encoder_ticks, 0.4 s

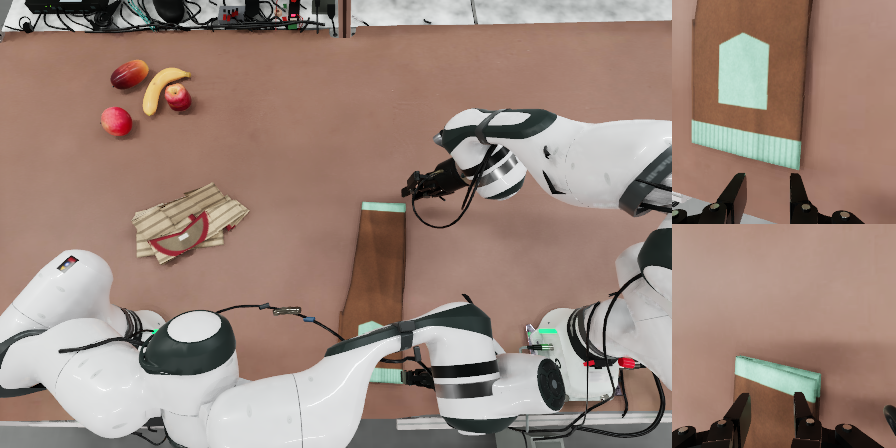R joints -83 -14 124 -144 95 145 -41, 351 -158 84, 3 58 -81, 1 -81 -58, 34. L joints 59 -68 -131 -52 -41 80 -84, -93 -129 93, 3 41 -91, 1 -91 -41, 34. Camera -94 19 1036, 36 2 -93, 0 -100 -2
1106,1885,3456,406,3129,3698,1580,34,2714,1278,555,1457,1586,2961,1096,34

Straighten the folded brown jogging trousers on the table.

1177,2124,3435,319,2781,3889,1738,40,2533,1433,666,1148,1579,3100,1029,40
